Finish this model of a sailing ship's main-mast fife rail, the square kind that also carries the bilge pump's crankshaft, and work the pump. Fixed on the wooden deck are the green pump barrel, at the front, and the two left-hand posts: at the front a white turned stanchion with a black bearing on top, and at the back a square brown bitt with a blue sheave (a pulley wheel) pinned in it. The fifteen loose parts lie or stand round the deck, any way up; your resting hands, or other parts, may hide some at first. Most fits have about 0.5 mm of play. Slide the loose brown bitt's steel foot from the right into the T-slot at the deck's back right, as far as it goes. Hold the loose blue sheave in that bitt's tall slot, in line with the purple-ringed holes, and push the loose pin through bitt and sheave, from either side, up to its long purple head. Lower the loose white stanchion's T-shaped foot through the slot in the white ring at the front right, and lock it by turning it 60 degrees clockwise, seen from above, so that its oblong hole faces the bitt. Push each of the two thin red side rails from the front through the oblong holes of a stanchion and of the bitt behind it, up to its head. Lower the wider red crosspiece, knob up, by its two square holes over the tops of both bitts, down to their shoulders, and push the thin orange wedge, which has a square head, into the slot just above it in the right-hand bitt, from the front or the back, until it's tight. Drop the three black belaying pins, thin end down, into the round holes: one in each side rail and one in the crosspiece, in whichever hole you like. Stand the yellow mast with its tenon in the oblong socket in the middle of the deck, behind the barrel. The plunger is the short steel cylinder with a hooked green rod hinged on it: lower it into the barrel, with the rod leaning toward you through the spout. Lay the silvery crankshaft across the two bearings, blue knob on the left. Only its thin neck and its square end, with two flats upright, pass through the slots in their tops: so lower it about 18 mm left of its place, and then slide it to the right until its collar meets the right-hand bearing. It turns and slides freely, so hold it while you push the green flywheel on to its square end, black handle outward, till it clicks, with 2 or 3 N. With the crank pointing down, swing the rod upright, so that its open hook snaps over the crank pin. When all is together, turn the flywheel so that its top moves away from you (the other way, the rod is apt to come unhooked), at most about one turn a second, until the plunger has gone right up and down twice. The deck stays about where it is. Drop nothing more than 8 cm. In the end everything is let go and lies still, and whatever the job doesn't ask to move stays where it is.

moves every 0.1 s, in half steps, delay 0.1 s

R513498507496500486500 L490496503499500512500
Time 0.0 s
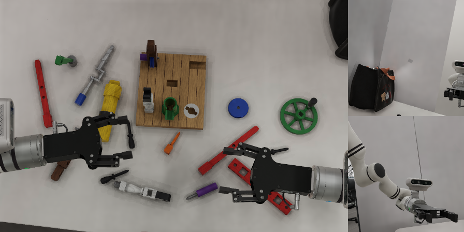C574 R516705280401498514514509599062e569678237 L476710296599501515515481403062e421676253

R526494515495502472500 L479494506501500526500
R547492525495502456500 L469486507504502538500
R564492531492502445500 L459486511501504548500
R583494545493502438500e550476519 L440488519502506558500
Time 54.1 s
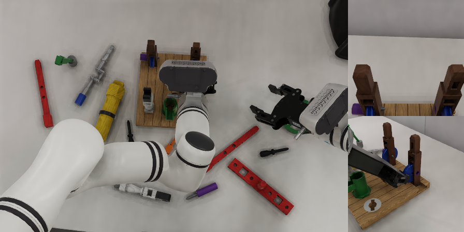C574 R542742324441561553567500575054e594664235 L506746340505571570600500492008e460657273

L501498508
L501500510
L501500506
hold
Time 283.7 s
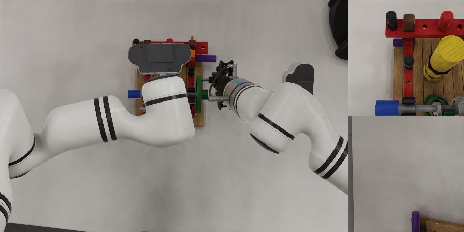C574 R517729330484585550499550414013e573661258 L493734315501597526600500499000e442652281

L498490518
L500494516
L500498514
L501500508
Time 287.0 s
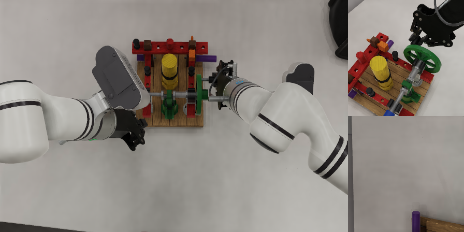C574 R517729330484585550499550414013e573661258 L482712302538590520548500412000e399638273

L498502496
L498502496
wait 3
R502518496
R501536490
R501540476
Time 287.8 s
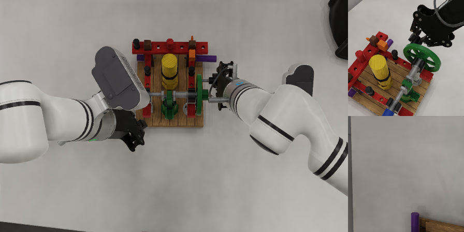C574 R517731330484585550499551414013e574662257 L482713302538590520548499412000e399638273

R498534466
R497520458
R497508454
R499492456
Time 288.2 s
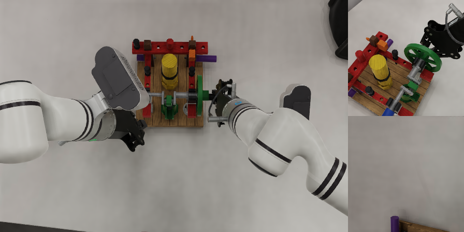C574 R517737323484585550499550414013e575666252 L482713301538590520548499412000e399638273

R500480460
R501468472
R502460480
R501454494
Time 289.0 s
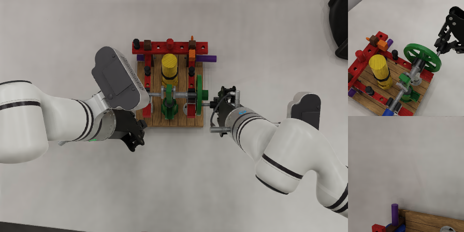C574 R517724317484585550498550413013e577664253 L482713301538590520548499412000e399638273

R501484546
R501500548
R501514546
R498526534
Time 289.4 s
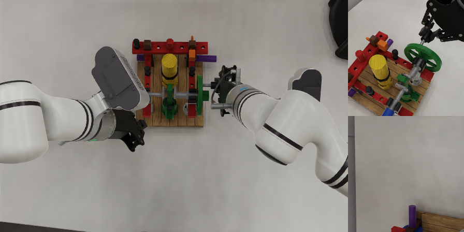C574 R518722326484585550499550414013e575661257 L482713301538590520548499412000e399638273

R495534525
R495542511
R496544500
R498542484
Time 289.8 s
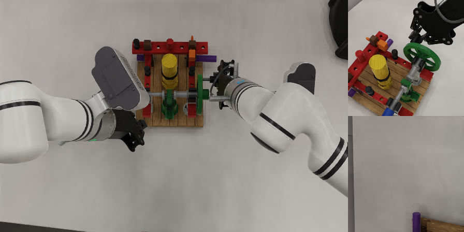C574 R518730330484585550499550414013e573663256 L482713301538590520548499412000e399638273

R497538474
R498528462
R497516456
R499502454
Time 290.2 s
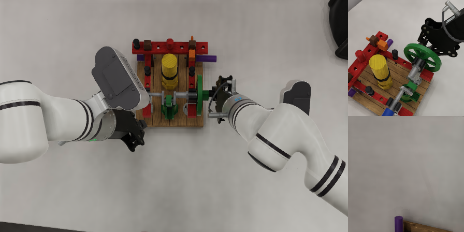C574 R517736324484585550499551414013e574667252 L482713301538590520548499412000e399638273

R499488456
R500474464
R503466472
R503458488
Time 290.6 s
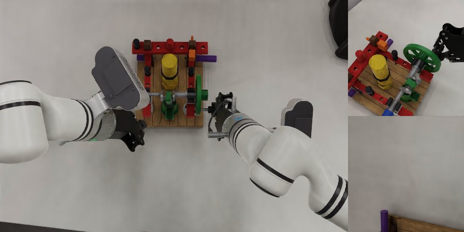C574 R517733316484585550499550414013e576669248 L482713301538590520548499412000e399638273

R502454498
R502454514
R501456524
R500466536
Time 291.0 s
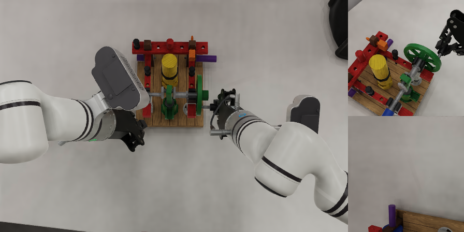C574 R517725316484585550498550413013e576666251 L482713301538590520548499412000e399638273

R501478544
R501492548
R501504550
R500520540
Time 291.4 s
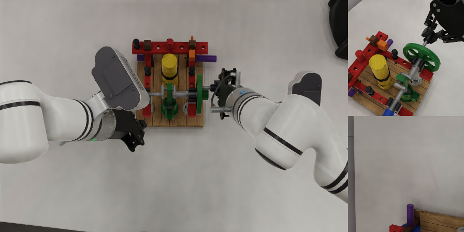C574 R517722324484585550499550414013e574663255 L482713301538590520548499412000e399638273

R498528532
R496518517
R497518506
R496526504
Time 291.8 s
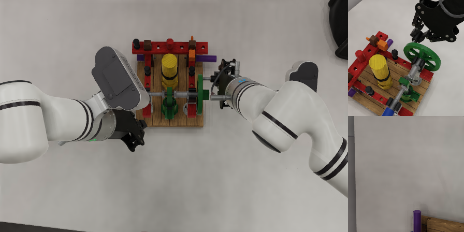C574 R518726330484585550498550414013e573663256 L482713301538590520548499412000e399638273

R498528502
R498516502
R498512498
R499512494
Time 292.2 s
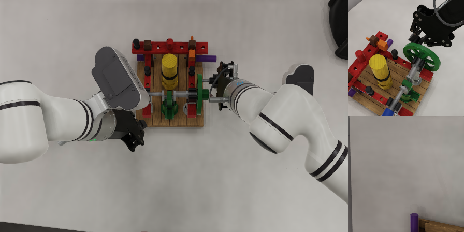C574 R518731330484585550499550414013e572664255 L482713301538590520548499412000e399638273

R499512492
R499510494
R499510494
R499510494
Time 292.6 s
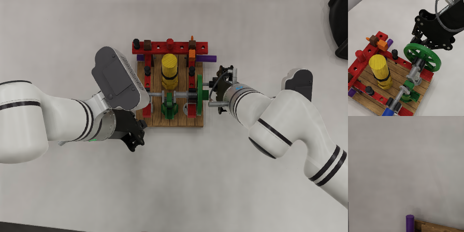C574 R518733329484585550499550414013e572665254 L482713301538590520548499412000e399638273

R499508494e506496501
R497506494e506494503
hold
R500496504
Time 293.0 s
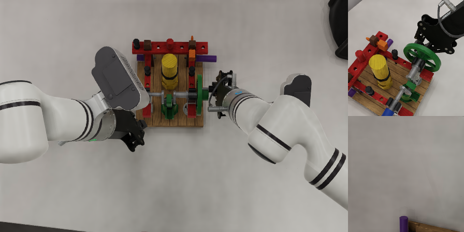C574 R517735327484585549498550413013e573665254 L482713301538590520548499412000e399638273

R500496504
R500496502
R498498502
hold
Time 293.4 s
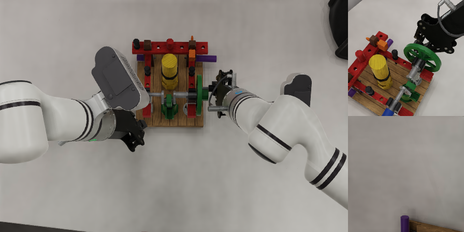C574 R517734328484585550499550414013e573665254 L482713301538590520548499412000e399638273

hold
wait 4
R500500500500500500515
R500500500500500500515
R500500500500500500511
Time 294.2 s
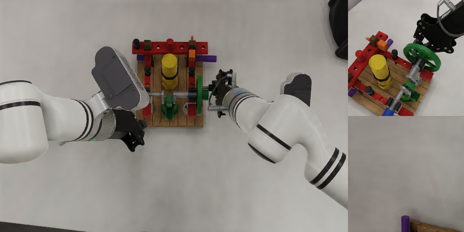C574 R517734328484585550499550414020e573665254 L482713301538590520548499412000e399638273

hold
hold
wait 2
R503486492
R506472483
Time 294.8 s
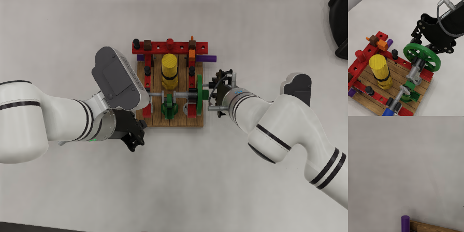C574 R517734328484585550499550414026e573665254 L482713301538590520548499412000e399638273

R513458474
R519450468
R517452472
R519458474
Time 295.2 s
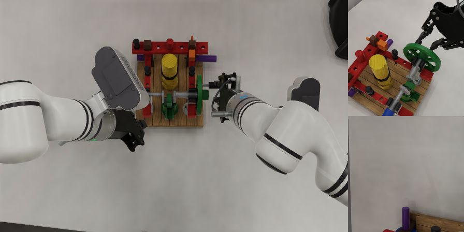C574 R518725322483585550499551414026e576664254 L482713301538590520548499412000e399638273

R512478485
R510496495
R506502499
R506502499
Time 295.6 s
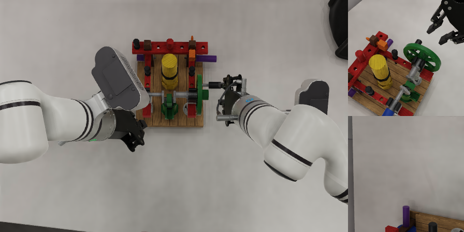C574 R520720320484585550499551414026e578662254 L482713301538590520548499412000e398638272

R504502500
R504502500
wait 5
L502506502501502488500
L502512502501502476500
L498526502498496462500
L500534504497496450500
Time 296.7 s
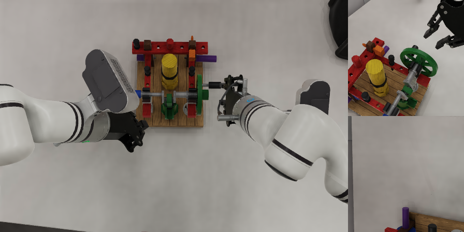C574 R520721320484585550499550414026e578662254 L483714302549585520545495411000e394642265

L497558508497484454500
L499574510498474462500
L506570501502470486500
L505556506503462506500
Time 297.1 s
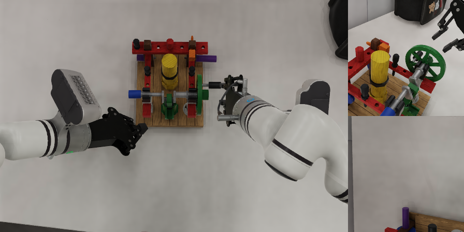C574 R520721320484585550499550414026e578662254 L482727303567569527551483416000e389655247

L509532509512474519500
L501528506511474523500
L505522506508476519500
L503522510504478518500
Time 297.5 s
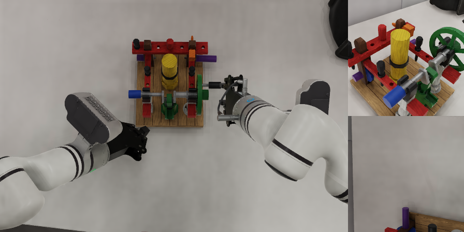C574 R520721320484585550499550414026e578662254 L482734305551574544570495428000e398670236

L504518520503488510500
L507514527
L501508526
L506496517e511504509
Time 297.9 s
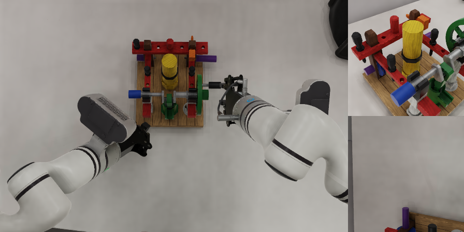C574 R520721320484585550499550414026e578662254 L482738309542577548575500434000e407676234

L503496512e511506505
L503500510
L501502506
L502500504
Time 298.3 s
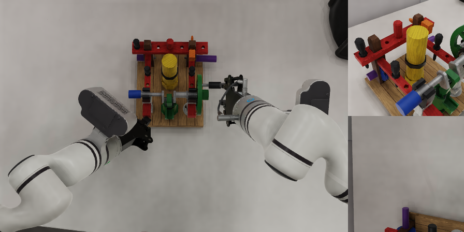C574 R520721320484585550499550414026e578662254 L482738311542576549575500434000e408676235

L503500488
L501498476
L498492468
L497486472
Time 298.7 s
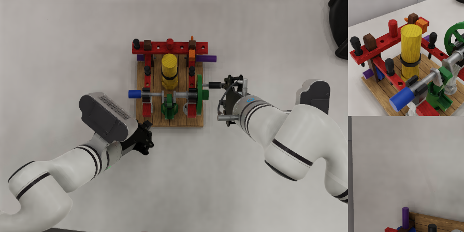C574 R520721320484585550499550414026e578662254 L483737308543576549575500434000e407676233

L498492484
L498500496
hold
hold
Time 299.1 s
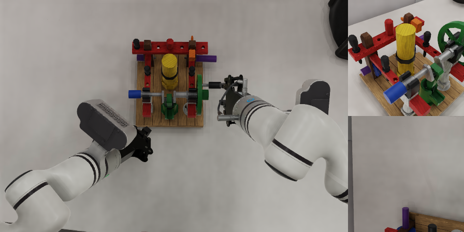C574 R520721320484585550499550414026e577662254 L482736305543576549575500434000e407677231

hold
R495512511499504492500
R488524523498510484500
R473526527500508484500
R472524523500506486500
R478518517501506488500
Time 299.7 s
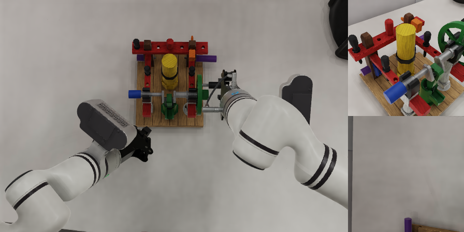C574 R519726324497587550498550413026e569662259 L483736305543576549575500434000e407677231

R483514512501502494500
R487514509
R495514511e501490508
R493510509e501486510
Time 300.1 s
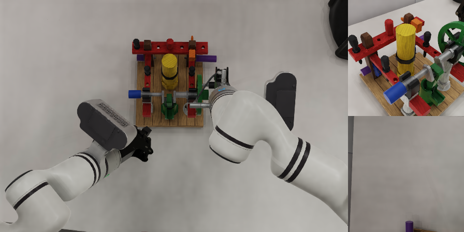C574 R518730327502587550498550413026e563662261 L483736305543576549575500434000e407677231

R497504508
R497504506
R497508506
R495508507
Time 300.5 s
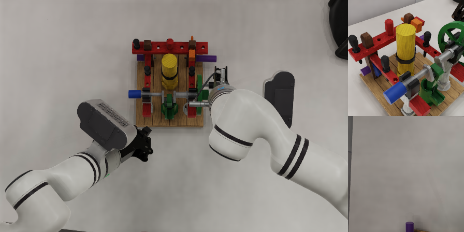C574 R518731328502587550499550413026e563660262 L483736305543576549575500434000e407677231

R492508505
R492504503e501490508
R492500501e501488508
R496494504500500502474
